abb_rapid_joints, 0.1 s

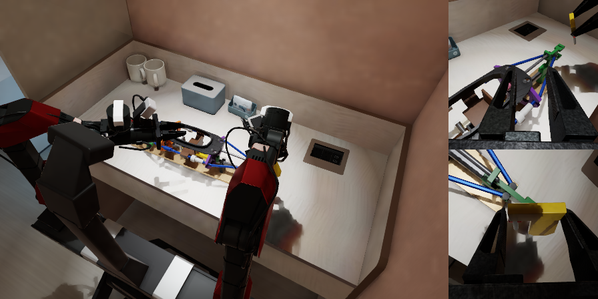R joints 12 102 -90 45 7 -34, 365 -228 187, 54 23 -81, 67 -70 25, 48. L joints -52 94 -46 -39 4 -9, 289 5 234, 73 -68 -13, -67 -74 7, 25. Camera -192 -428 854, 57 35 -74, 52 -85 0
T_ROB_R: MoveAbsJ [12.3,101.8,-90.4,45.0,6.7,-33.8], vmax, fine, tool0;
T_ROB_R: g_MoveTo 47.5;
T_ROB_L: MoveAbsJ [-52.5,93.8,-45.8,-39.3,4.2,-9.1], vmax, fine, tool0;
T_ROB_L: g_MoveTo 24.7;

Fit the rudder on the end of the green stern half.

T_ROB_R: MoveAbsJ [14.3,101.1,-92.0,43.6,10.6,-27.0], vmax, fine, tool0;
T_ROB_R: g_MoveTo 4.4;
T_ROB_L: g_MoveTo 25.0;
